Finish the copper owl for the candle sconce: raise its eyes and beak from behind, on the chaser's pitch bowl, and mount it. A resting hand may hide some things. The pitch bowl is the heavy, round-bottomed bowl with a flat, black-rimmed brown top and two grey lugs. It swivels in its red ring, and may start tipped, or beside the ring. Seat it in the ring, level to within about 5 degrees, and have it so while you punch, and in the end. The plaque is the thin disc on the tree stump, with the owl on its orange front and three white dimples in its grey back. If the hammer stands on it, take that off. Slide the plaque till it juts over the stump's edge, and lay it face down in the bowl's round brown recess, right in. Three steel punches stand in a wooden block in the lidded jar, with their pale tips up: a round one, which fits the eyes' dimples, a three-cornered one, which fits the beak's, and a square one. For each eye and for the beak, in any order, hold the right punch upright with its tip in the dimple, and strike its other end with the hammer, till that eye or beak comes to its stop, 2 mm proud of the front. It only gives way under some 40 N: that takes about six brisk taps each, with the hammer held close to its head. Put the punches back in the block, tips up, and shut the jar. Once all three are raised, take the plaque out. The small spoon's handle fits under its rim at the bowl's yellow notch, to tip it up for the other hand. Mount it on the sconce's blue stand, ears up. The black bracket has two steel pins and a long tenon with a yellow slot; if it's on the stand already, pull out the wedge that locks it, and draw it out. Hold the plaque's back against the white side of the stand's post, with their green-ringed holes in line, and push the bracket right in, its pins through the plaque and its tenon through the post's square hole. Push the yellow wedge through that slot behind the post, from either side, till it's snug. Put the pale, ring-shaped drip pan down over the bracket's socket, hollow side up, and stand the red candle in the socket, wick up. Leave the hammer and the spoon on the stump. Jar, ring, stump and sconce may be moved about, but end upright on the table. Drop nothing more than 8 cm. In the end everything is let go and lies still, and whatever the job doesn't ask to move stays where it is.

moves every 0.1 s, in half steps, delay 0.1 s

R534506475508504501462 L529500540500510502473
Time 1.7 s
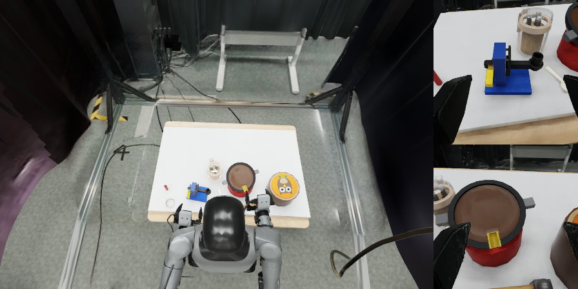C560 R543758342490528595600502509082e546744252 L471764327518532593598500482082e457732243

R570514450516506503462 L559498579502518502473
R597516480502510500475 L580502600498526504460
R604510526486510497494 L584512595494526504470
R604514566462510497500 L584516593491526507460
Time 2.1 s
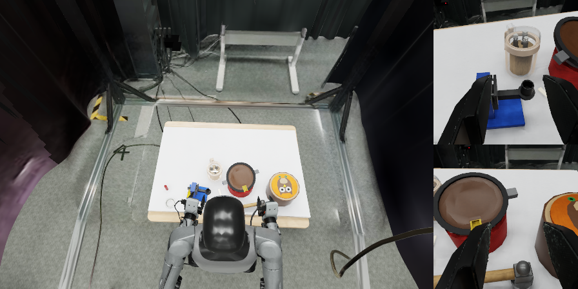C560 R553762338492527596600503507045e549741250 L481761342528527592596502471038e457744256

R605522576446512496500 L584518593491526507469
R599528586434514497500 L588520591483530511484
R595538586426516500500 L591524587475530516500
R583540579428516502500 L601524580462534523500
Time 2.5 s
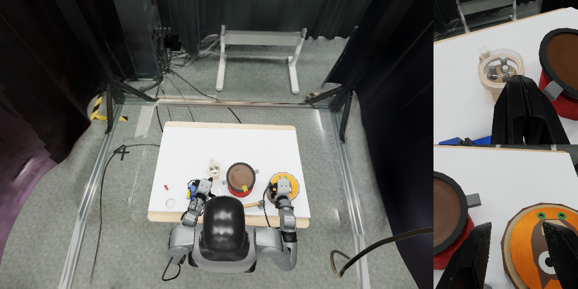C560 R570762358497555583600500504045e566744278 L498761363542533585588507453000e462753285

R576536572434514501500 L609524575450536528500
R554542546446512502500 L604528566443536535500
R545534530462510501500 L597528558443534535500
R527536510478506500500 L567538539450524530500
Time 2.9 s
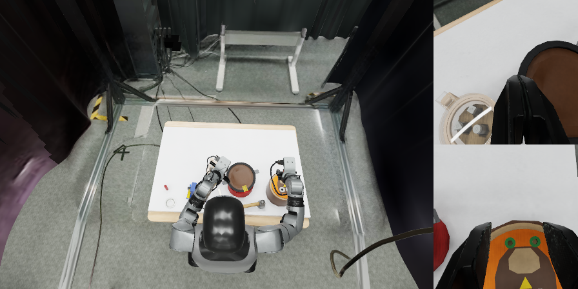C560 R578767369500577563600500499045e572735301 L516761376551556565576506436000e470746311

R519526508492504499500 L546536528464516521500
R511510507 L523538514479508512500
R509496509 L513530511492504505500
R509488507 L506516505
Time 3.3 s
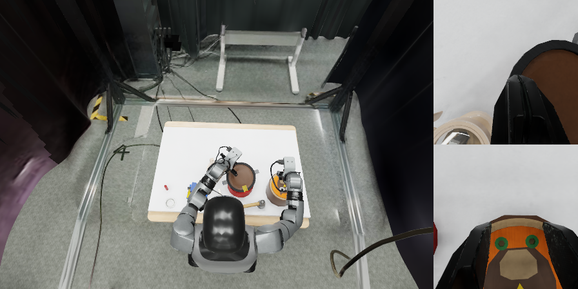C560 R580773369501583556600500498045e572733305 L523768380548574546570500428000e479733323

R507486507 L509496507
R509486507 L507486507
R507484509506502500500 L507484507
R507484509506502500500 L507484507
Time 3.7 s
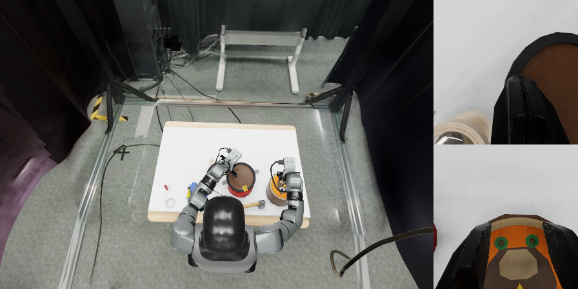C560 R580773369501583556600500498045e572733305 L523771379548575545570499428000e479734323

R507484509506502500500 L505484508
R507484511506502500500 L505482508
R507484511506502500500 L507482507
R507484509506504500500 L507482507
R507484509 L507482507
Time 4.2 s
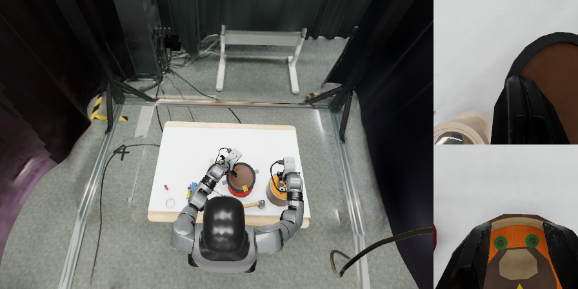C560 R580773369501583556600500498045e572733304 L523771379548575545570499428000e479734323

R507484509 L505482508
R509482509 L507482507
R509482509 L505486508
R509482509 L505486508
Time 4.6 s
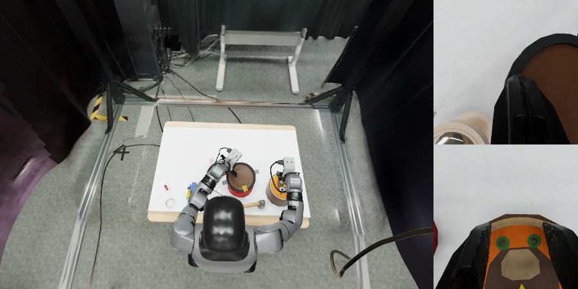C560 R580773369501583556600500498045e572734304 L523771380548575545569499428000e479734323

R509482509 L505486508
R509482509 L504486506
R509482509 L504486506
R507486509 L504486506
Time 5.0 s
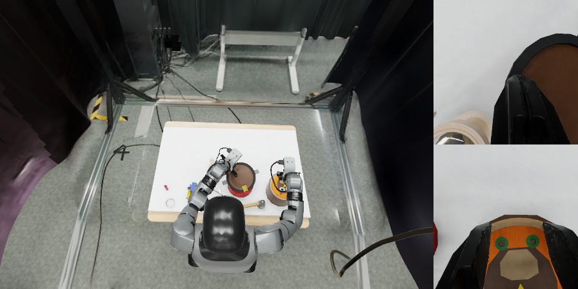C560 R580772369501582557600500498045e572733304 L523771380548575546569499428000e479733323

R504490506 L504488506
R502496502 L504488506
L502488506
L502488506
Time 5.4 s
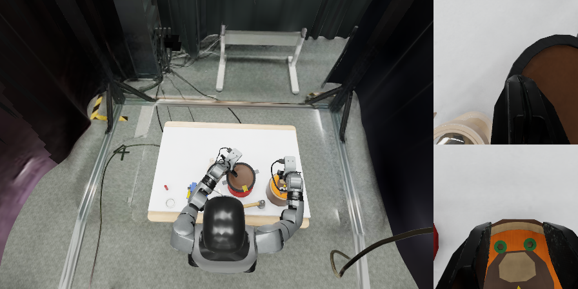C560 R581771370501581558600500497045e572733305 L523771380548575546569499428000e479733323

L504488506
L502488506
L502488506
R502506502 L502488506
R502512502 L504488506
R502514502 L504488506
R500518500 L502490506
R500520500 L502490506
R498520500 L502490504
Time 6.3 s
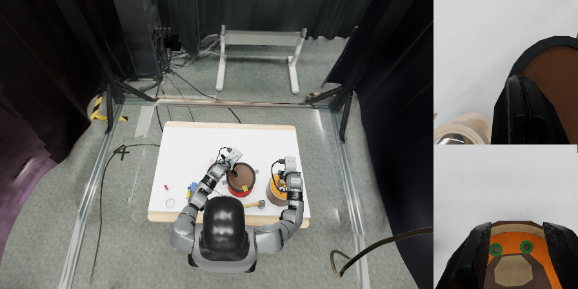C560 R582773370503581559600499496045e572734305 L524770380548575546569499428000e479733323

R498520500 L502490504
R498522500 L502490504
R498516500 L502492504
R498514500 L502492504
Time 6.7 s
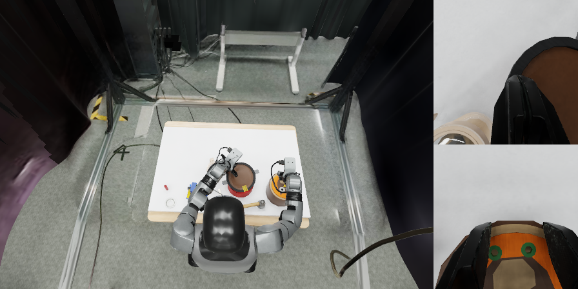C560 R582776370503581559600499496045e571734304 L524770380549574546569499428000e479733323

R498514500 L500492504
R498516498 L502492504
R498516498 L502492504
R500500500500500500500 L500492504
